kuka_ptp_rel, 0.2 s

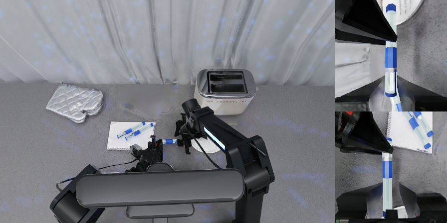R joints 18 117 79 -41 -23 109, 369 -62 100, 1 42 -91, 100 0 1, 31. L joints -40 110 35 42 -16 -108, 356 6 100, 78 -32 -54, -56 6 -83, 18. Camera 70 -19 929, 47 -1 -89, -6 -100 -2

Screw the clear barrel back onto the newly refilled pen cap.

R: PTP_REL {A1 0.11, A2 0.07, A3 0.32, A4 -0.30, A5 -0.17, A6 0.13}
R: GRIP(31.8)
L: PTP_REL {A1 -0.07, A2 0.10, A3 0.05, A4 0.11, A5 -0.09, A6 -0.03}
L: GRIP(0.0)
